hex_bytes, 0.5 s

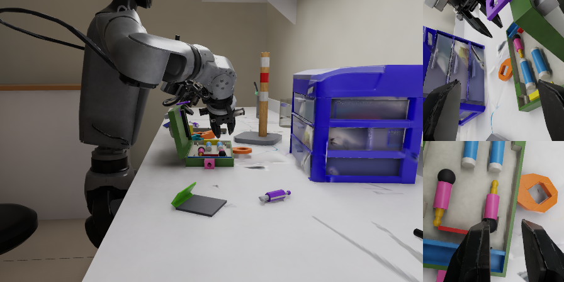R 28 137 724, 8 78 62, 97 -21 14, 22. L -44 86 908, 32 25 -92, -50 87 6, 55. Camera 208, 0 21 98, 100 0 0

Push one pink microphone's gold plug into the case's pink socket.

8428258458B86B0A5BBC06F37B99165A870C46D4D5
